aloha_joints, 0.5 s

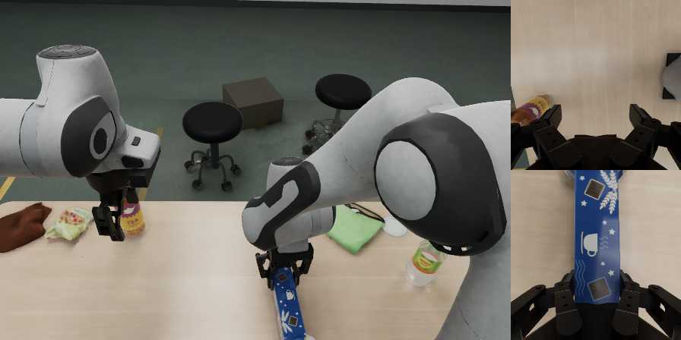R joints 4 14 19 -143 0 140 149, 351 -80 38, -30 -4 -95, -15 99 0, 49. L joints -1 -41 0 -154 -1 112 45, 324 242 302, -2 -2 -100, -100 1 2, 85. Camera -98 5 839, 73 -1 -69, 2 -100 3
[-0.020, -0.713, 0.001, -2.690, -0.015, 1.956, 0.786, 1.00, 0.065, 0.253, 0.329, -2.503, -0.003, 2.439, 2.609, 0.57]

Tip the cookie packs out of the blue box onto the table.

[-0.020, -0.713, 0.001, -2.690, -0.015, 1.956, 0.786, 1.00, 0.102, 0.265, 0.332, -2.485, 0.035, 2.439, 2.685, 0.58]
